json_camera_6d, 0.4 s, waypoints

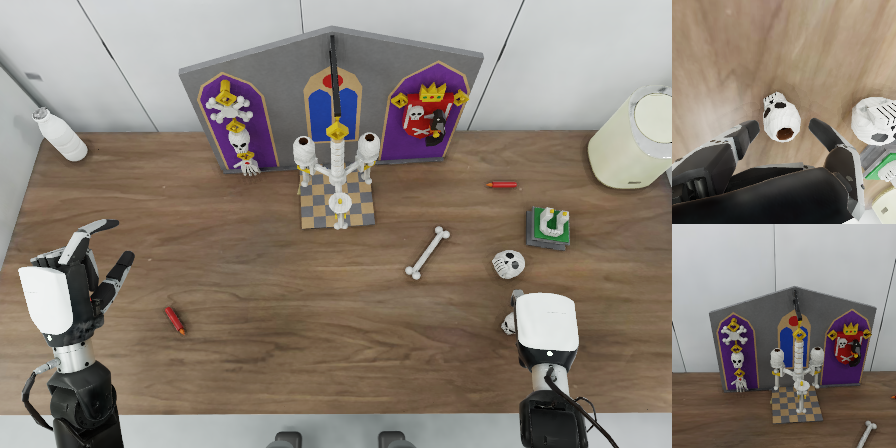R 329 175 814, 25 21 94, -11 -96 25, 49, tips -11 119 180, -8 190 174, -12 129 110, -34 125 105, -51 127 109. L -318 26 664, 58 -56 60, -9 -77 -63, 48, tips 56 121 171, 51 191 164, 41 131 105, 62 128 97, 78 128 96. Camera 849, 0 -41 -91
{"right": {"position": [0.329, 0.175, 0.814], "rotation": [-0.960, 0.171, 0.221, -0.115, -0.962, 0.246], "gripper": 0.049, "thumb": [-0.011, 0.119, 0.180], "index": [-0.008, 0.190, 0.174], "middle": [-0.012, 0.129, 0.110], "ring": [-0.034, 0.125, 0.105], "little": [-0.051, 0.127, 0.109]}, "left": {"position": [-0.318, 0.026, 0.664], "rotation": [-0.810, -0.307, 0.500, -0.095, -0.772, -0.628], "gripper": 0.048, "thumb": [0.056, 0.121, 0.171], "index": [0.051, 0.191, 0.164], "middle": [0.041, 0.131, 0.105], "ring": [0.062, 0.128, 0.097], "little": [0.078, 0.128, 0.096]}}

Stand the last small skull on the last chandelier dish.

{"right": {"position": [0.327, 0.179, 0.819], "rotation": [-0.961, 0.172, 0.217, -0.113, -0.959, 0.261], "gripper": 0.056, "thumb": [-0.011, 0.120, 0.180], "index": [-0.008, 0.189, 0.174], "middle": [-0.012, 0.129, 0.110], "ring": [-0.034, 0.125, 0.105], "little": [-0.051, 0.127, 0.109]}, "left": {"position": [-0.318, 0.026, 0.664], "rotation": [-0.810, -0.307, 0.499, -0.095, -0.772, -0.629], "gripper": 0.056, "thumb": [0.056, 0.121, 0.171], "index": [0.051, 0.191, 0.164], "middle": [0.041, 0.131, 0.105], "ring": [0.062, 0.128, 0.097], "little": [0.078, 0.128, 0.096]}}
